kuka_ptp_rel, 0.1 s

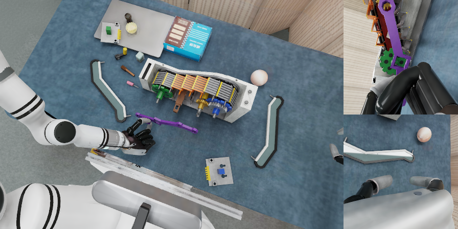R joints -27 -81 64 -93 44 -36 201, 349 -408 218, 43 40 -81, 88 -1 47, 29, tips 3 97 123, -8 124 146, -14 81 85, -30 80 74, -46 82 66. L joints -53 -79 9 -123 29 33 224, 253 113 76, 96 -16 -23, -27 -27 -92, 8, tips 6 100 114, 27 110 140, 22 86 74, 40 82 70, 57 84 62. Camera 138 -5 751, 24 8 -97, 33 -94 1

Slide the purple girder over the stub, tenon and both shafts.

R: GRIP(33.7)
L: PTP_REL {A1 2.05, A2 -3.27, A3 0.00, A4 1.13, A5 1.75, A6 4.75, A7 2.66}
L: GRIP(0.0)
